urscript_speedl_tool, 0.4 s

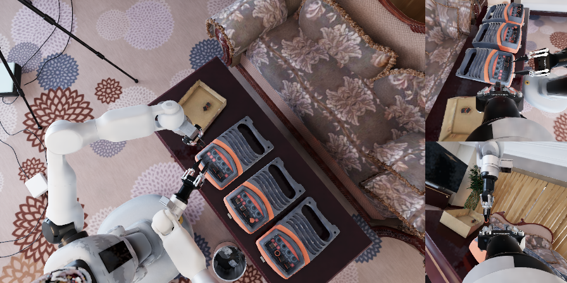R -36 1278 167, 52 9 85, 77 -47 -43, 39. L -47 1298 252, 35 92 -19, -63 8 -77, 20. Camera 1447, 0 98 20, 100 0 0

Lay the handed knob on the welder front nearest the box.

speedl(in_tool([0.000, -0.004, -0.001, 0.01, 0.00, -0.01]), a=5) # right
rq_move(155) # right
speedl(in_tool([0.118, 0.031, 0.001, 0.11, 0.14, -0.40]), a=5) # left
rq_move(232) # left
